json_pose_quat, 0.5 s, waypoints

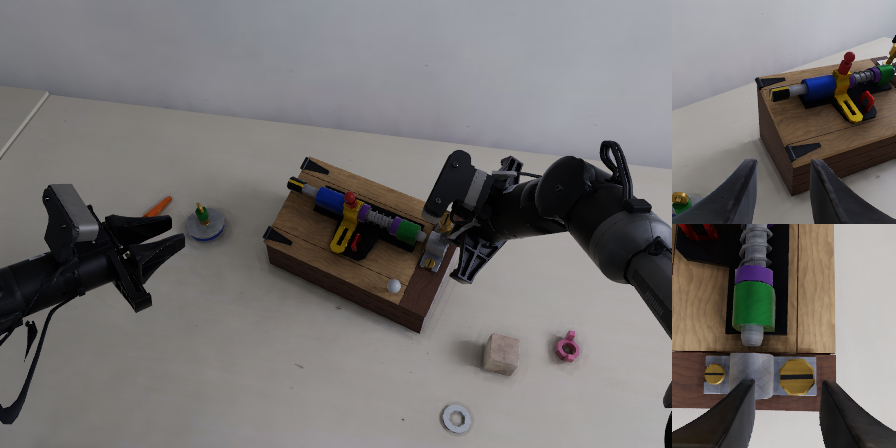R 434 -137 155, 40 38 -83, 91 -28 31, 34. L 334 216 175, 74 -62 -24, -64 -77 -1, 29. Camera 9 -63 697, 59 12 -80, 20 -98 0
{"right": {"position": [0.434, -0.137, 0.155], "rotation": [0.024, -0.746, -0.599, -0.290], "gripper": 0.034}, "left": {"position": [0.334, 0.216, 0.175], "rotation": [0.209, 0.739, -0.272, 0.580], "gripper": 0.029}}

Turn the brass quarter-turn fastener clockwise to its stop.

{"right": {"position": [0.435, -0.134, 0.166], "rotation": [0.017, -0.737, -0.603, -0.305]}}
